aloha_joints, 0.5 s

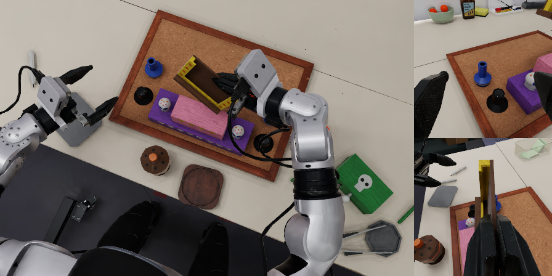R joints -87 -36 49 39 57 29 57, 385 28 223, 16 92 -36, 97 -21 -10, 3. L joints 11 71 5 -10 -67 -1 -22, 316 246 150, 88 -43 -20, -44 -90 2, 80. Camera 147 -46 849, 21 8 -97, 37 -93 0
[0.200, 1.243, 0.088, -0.171, -1.166, -0.012, -0.377, 0.98, -1.527, -0.629, 0.863, 0.675, 0.988, 0.514, 0.996, 0.04]

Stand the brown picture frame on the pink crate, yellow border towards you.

[0.221, 1.250, 0.105, -0.155, -1.166, -0.013, -0.383, 1.00, -1.664, -0.576, 1.006, 0.687, 0.846, 0.557, 1.124, 0.00]
